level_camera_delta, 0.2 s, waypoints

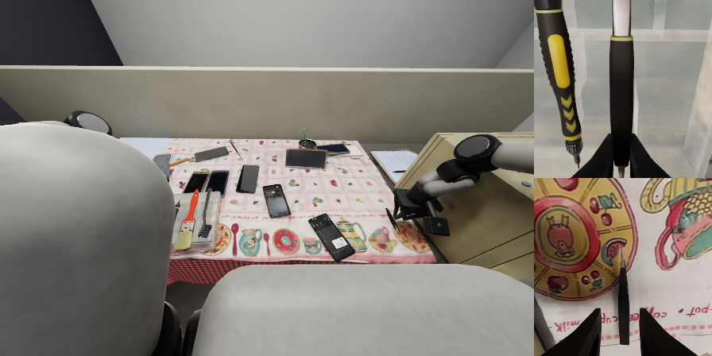R 423 463 299, 1 100 0, -99 1 14, 24. L -322 419 304, 0 100 -1, -100 0 -9, 10. Base. Camera 508, 0 70 71, 100 0 0

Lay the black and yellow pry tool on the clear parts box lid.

R502510502499499500501 L498505500500500500490 B500500500
